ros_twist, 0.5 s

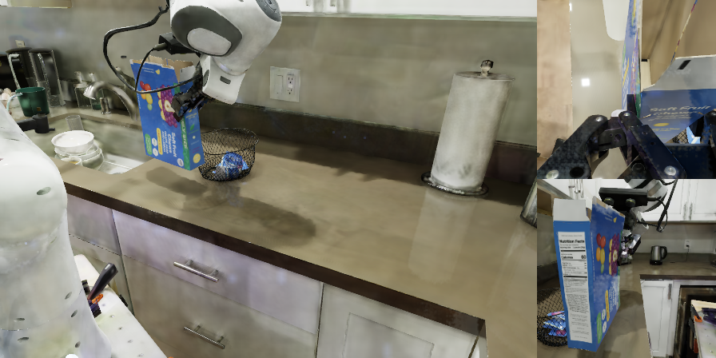R 400 226 223, -6 73 -68, 98 17 9, 48. Camera -29 -479 452, 63 63 -45, 71 -70 1

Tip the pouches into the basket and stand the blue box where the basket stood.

twist: {linear: {x: 0.001, y: 0.001, z: -0.106}, angular: {x: 0.00, y: -0.01, z: 0.00}}
gripper: {position: 0.048}
